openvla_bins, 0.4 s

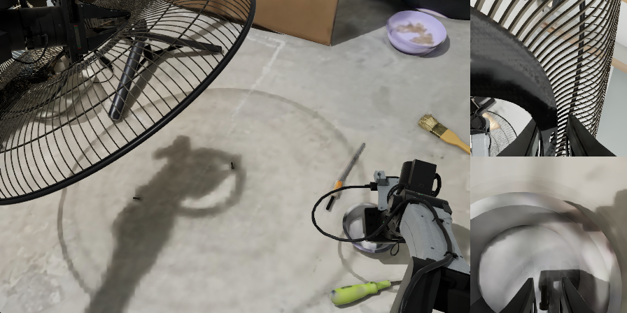R 301 154 930, 0 26 96, 100 0 0, 20. L -178 -211 689, 87 -22 43, 0 -90 -44, 20. Camera 879, 0 -57 -82

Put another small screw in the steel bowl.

96 90 102 137 125 125 53 128 128 128 128 128 128 0
